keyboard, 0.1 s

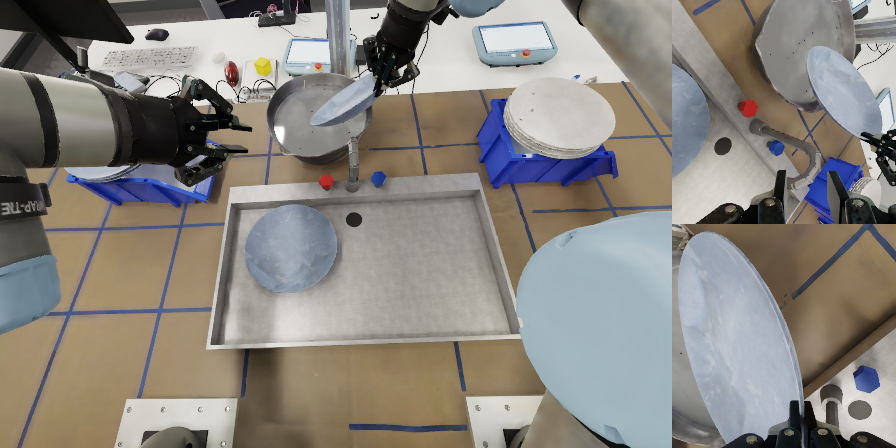R 69 414 503, -24 97 1, 71 18 -68, 5. L -163 307 284, 46 71 53, 37 -70 62, 31. Camera 687, -5 91 41, 100 6 0

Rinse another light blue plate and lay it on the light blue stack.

R> a17 f18 w5 l1 x5
